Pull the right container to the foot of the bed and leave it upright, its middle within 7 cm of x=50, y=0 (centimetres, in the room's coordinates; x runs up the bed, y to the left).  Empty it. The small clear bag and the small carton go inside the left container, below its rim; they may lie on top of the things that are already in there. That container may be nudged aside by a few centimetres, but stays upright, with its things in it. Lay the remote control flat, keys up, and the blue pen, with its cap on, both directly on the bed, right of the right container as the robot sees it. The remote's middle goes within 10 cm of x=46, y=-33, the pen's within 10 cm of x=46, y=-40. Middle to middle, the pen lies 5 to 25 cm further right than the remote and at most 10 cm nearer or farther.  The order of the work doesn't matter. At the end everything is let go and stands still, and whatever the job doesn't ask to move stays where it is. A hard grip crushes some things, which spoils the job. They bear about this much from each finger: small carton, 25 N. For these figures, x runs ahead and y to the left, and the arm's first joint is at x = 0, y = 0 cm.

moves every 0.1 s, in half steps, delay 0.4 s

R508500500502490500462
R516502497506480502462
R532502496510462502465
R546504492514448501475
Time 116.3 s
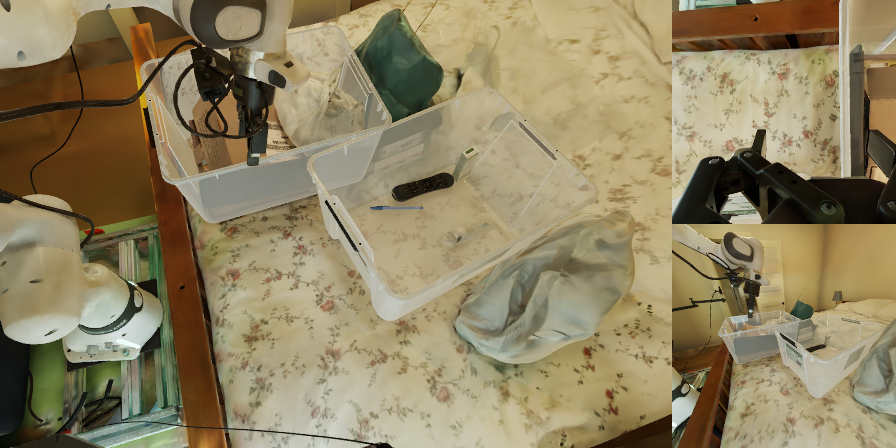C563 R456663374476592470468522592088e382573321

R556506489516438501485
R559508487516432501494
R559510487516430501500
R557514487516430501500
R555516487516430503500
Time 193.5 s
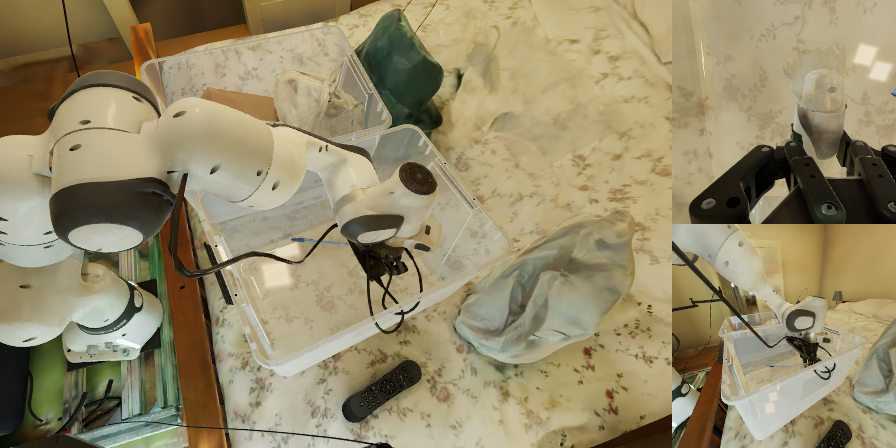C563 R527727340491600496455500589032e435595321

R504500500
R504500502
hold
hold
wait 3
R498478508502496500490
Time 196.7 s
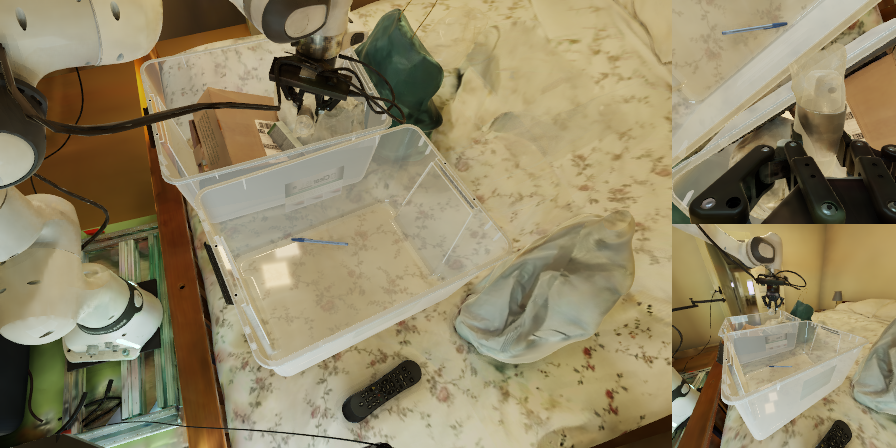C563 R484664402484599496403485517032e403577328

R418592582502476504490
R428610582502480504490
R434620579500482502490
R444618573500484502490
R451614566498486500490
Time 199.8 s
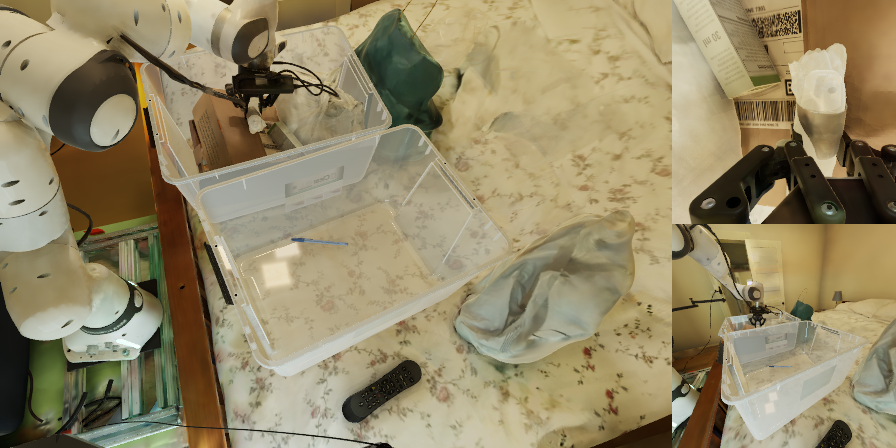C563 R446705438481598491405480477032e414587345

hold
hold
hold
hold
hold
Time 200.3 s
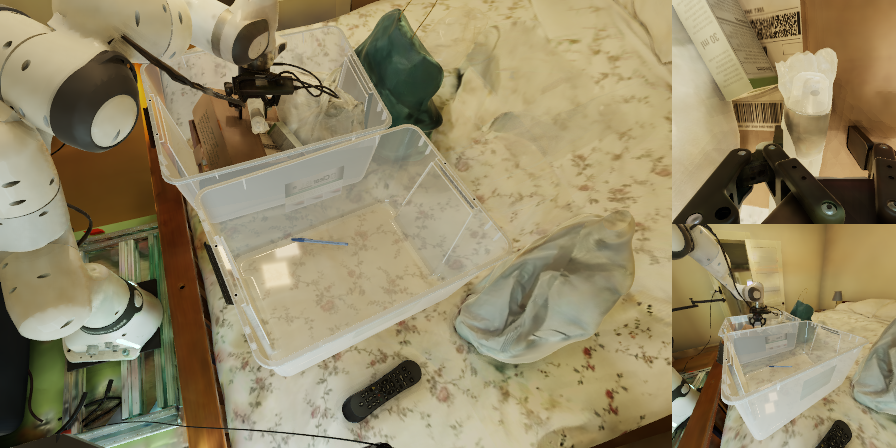C563 R445706438481598491405479477060e414587345

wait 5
R502474500
R506450500
R506414494498506502500
R505386488496514502500
R508368458492532502500
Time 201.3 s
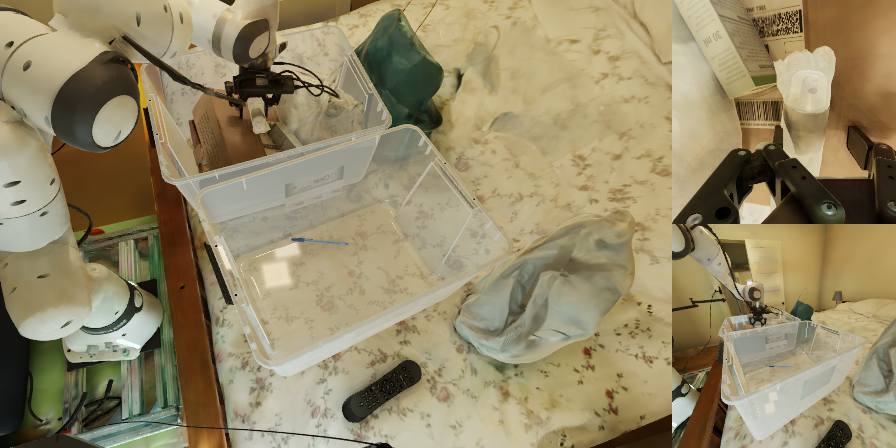C563 R446705438481598491405479477060e414587345

R513360431488548503500
R531382402484562503500
R550406385482570503500
R566434379482576503500
R572454376482578503500
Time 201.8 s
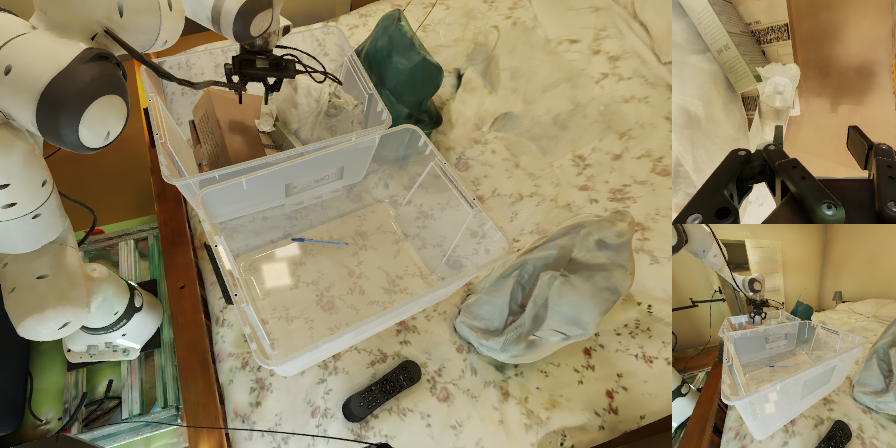C563 R448691438478597491404476485060e412585343

R572466378480578505500
R570470380480578505500
R568470385480578507500
R569468389482580505500
R571464392482580505500
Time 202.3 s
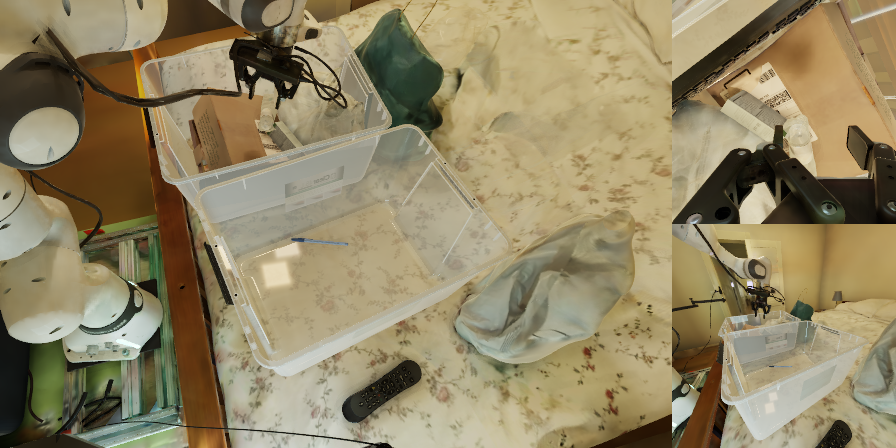C563 R461675419472596492408475529060e406580334

R571462394482580505500
R571464394482580507500
R573470394482578507500
R573490398482578507500
R573510402482578509500
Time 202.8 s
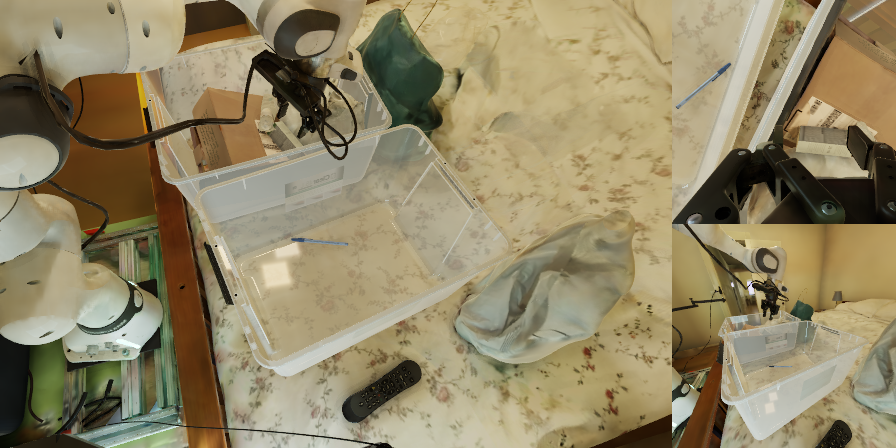C563 R476672400466594496430478568060e408579329

R568552413484564509500
R562588421488550509500
R547624442492536506500
R538648460494528502500
R523662473494524500500
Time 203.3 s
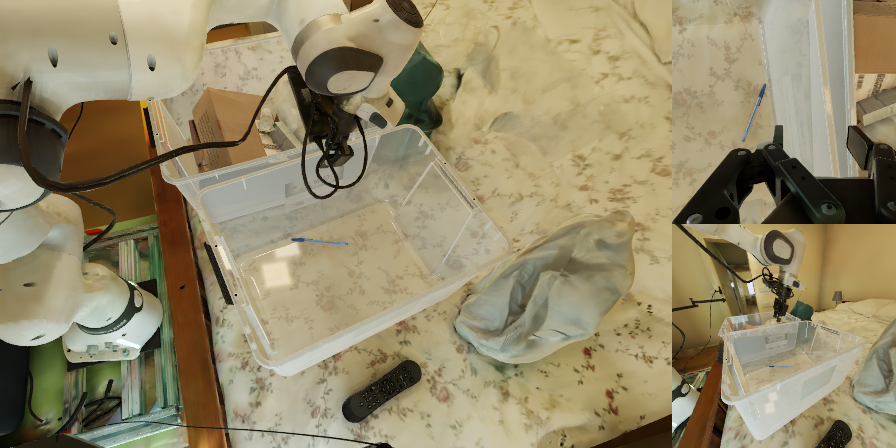C563 R493669376463593503474486596060e412580324

R511666479494522500500
R505666482494522498500
R501664482494522498500
R493654484494518496500
R485646489496514496500
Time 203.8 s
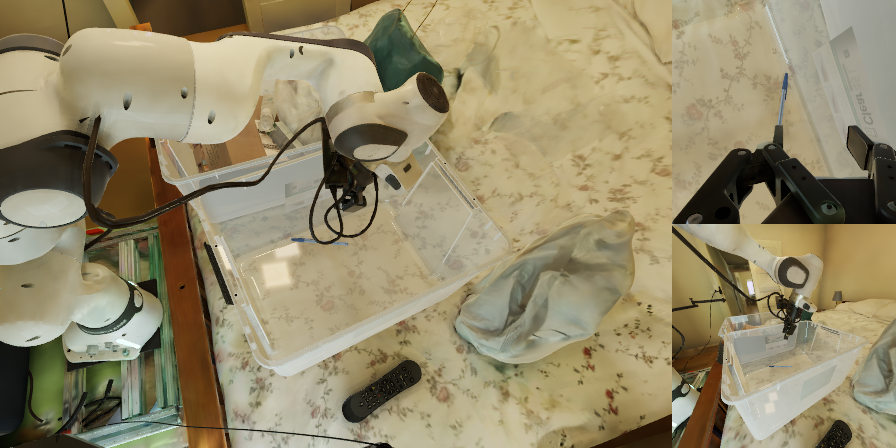C563 R501692366460591507494490599060e422585323

R480618493496510496500
R476594497498508496500
R482556499498506496500
R488526501498506496500
R494506502498506496500
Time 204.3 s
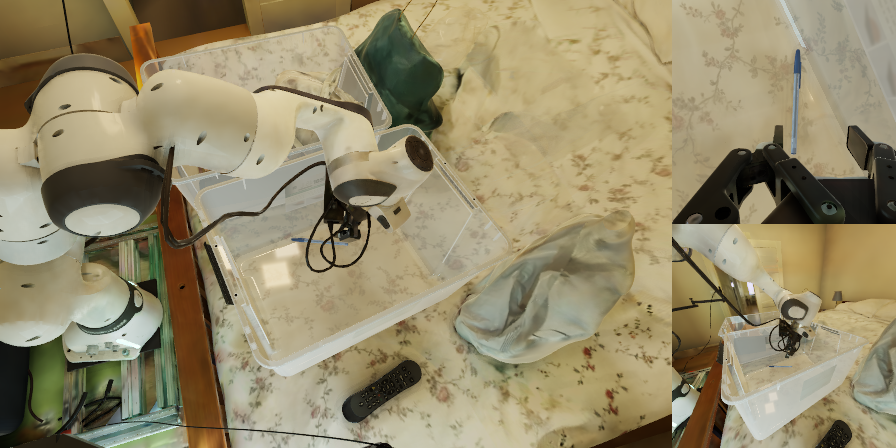C563 R501719363459591508502492600060e432592324

R496498502498504494500
R496498502498504494500
R496498502498504496500
R494498500
R494496498
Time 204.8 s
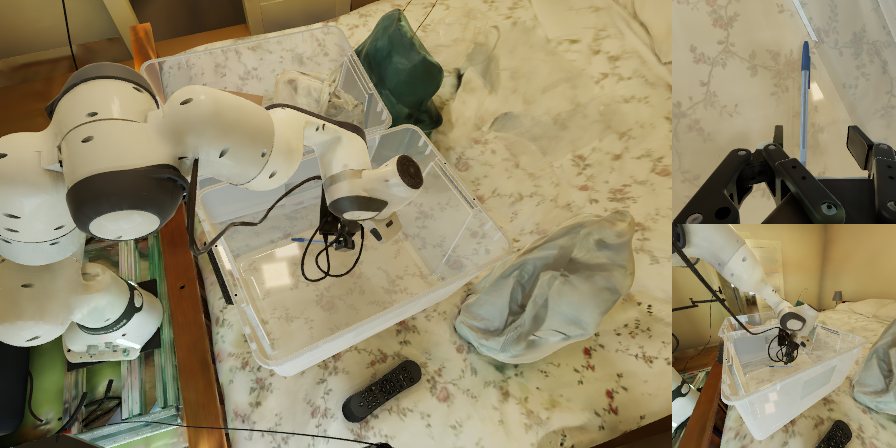C563 R498731363459591509504492600060e436596325

R496496494
R496494494
R498496496
hold
hold
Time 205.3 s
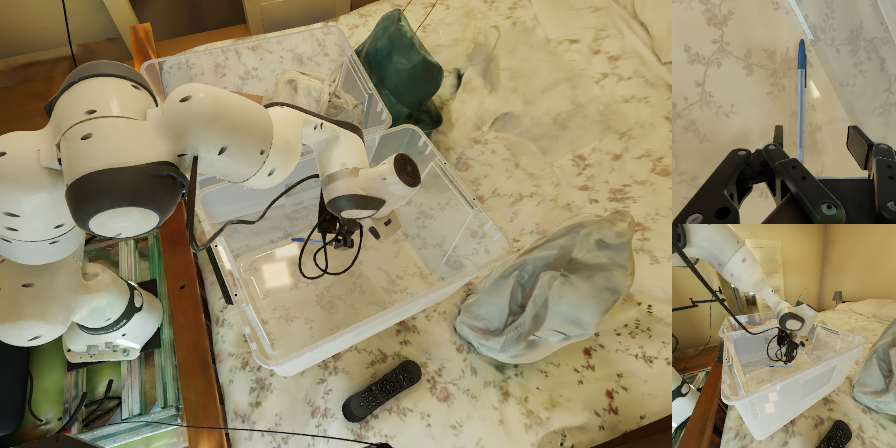C563 R498731364460591509505493600060e435596326

hold
hold
R490514502500502500466
R480526501500504500466
R474538501500502500470
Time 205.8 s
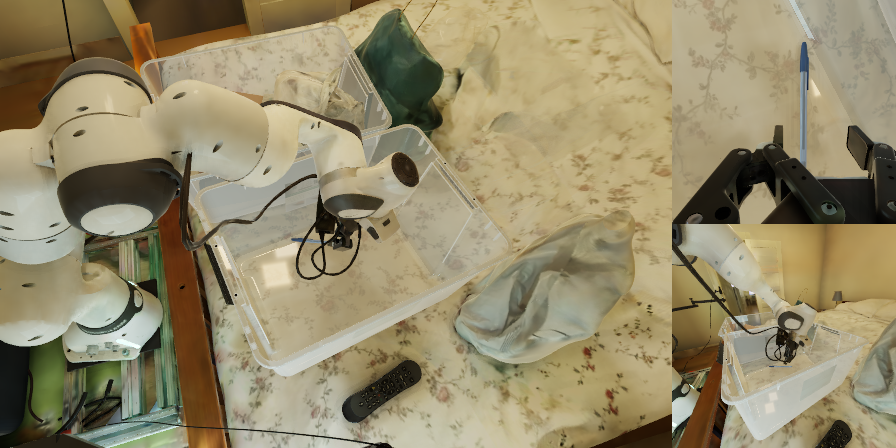C563 R497730363461592508505493600060e434594326

R474544501500502500479
R480548503500500500489
R486552505
R490554506
R492556508
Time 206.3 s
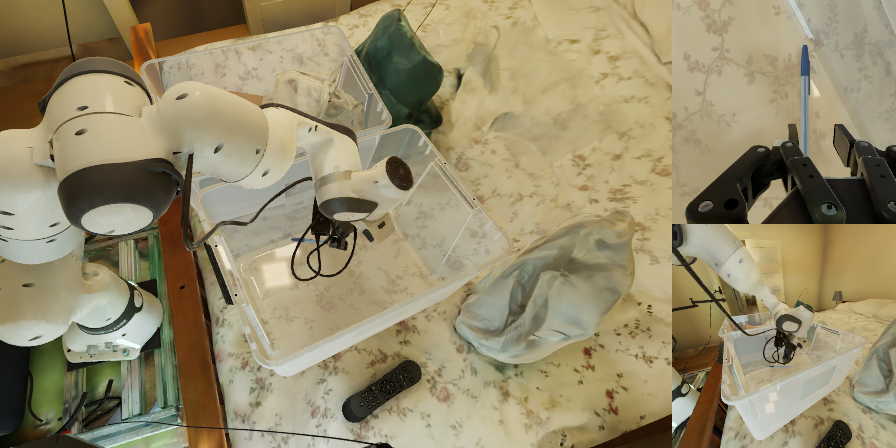C563 R495733363461592509507493600033e434595326

R496542508
R500530508
R504518506
R506510506
R506508506
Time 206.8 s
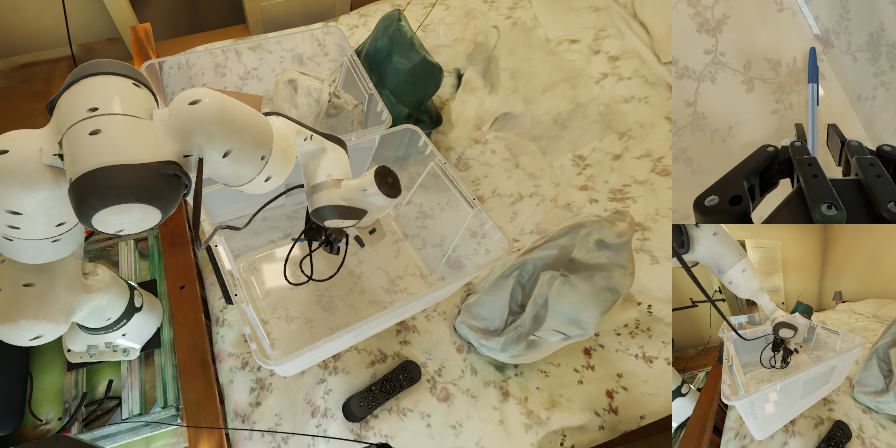C563 R491741363462592508507494600026e436596327

R506508506
R506508506
R506508506
R506506506
R506504506
R502504504
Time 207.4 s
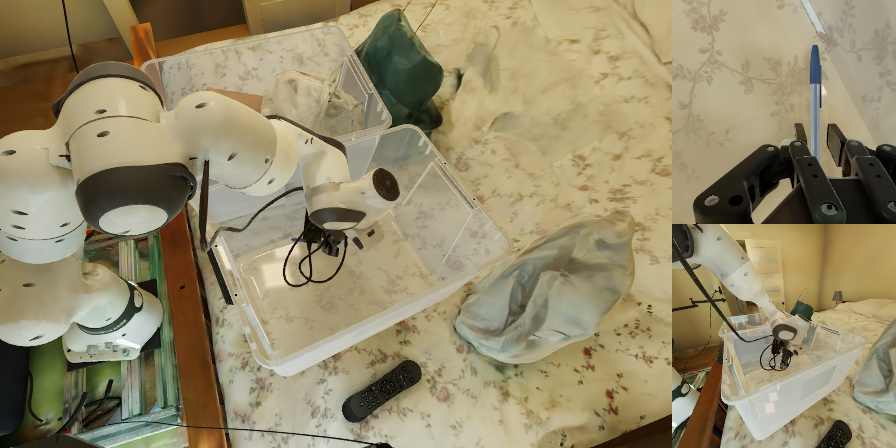C563 R491743363461592508507494600026e437597327

hold
R498502500
R496502498
R496502498500500502474
R496502498500500502474
